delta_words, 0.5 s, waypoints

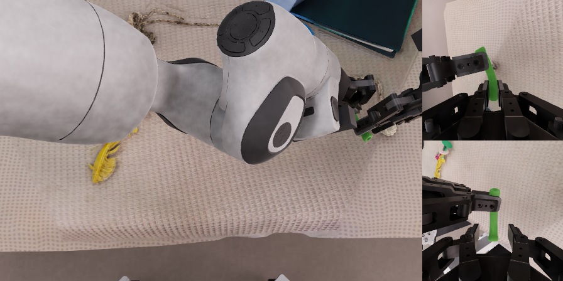R 259 675 240, -56 81 -16, 77 58 25, 42. L 225 682 275, 58 81 6, -81 58 -4, 12. Camera 844, 0 95 30, 100 0 0

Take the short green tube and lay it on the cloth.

R left 5 down 8 near 1 tipaway 0 close 40 L tipaway 0 close 12
